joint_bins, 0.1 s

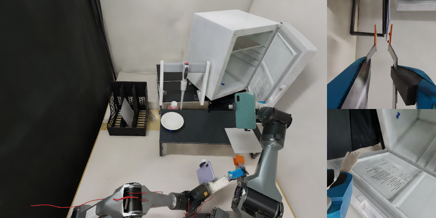R joints -29 82 -92 6 52 21, 420 -510 350, 76 -32 -57, 63 9 77, 13. L joints -81 135 -90 -33 -42 72, 178 -407 149, 48 -88 -3, 1 -3 100, 49. Camera -98 -31 885, 69 -2 -72, -1 -100 2

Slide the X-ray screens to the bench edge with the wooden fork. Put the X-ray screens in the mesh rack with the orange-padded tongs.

128 128 128 128 128 128 0 128 128 128 128 128 128 94
